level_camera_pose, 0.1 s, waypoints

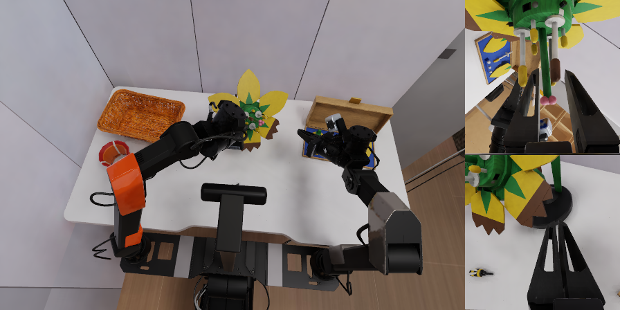R 223 685 438, -64 29 71, 76 32 56, 3. L 45 608 422, 47 55 69, -9 -75 65, 22. Camera 889, 1 89 46, 100 -1 0
R556671360436529571576532556003 L511652355547555569491425565022

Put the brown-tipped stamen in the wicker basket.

R556667358431537562568563538014 L511651354548543577474423559021
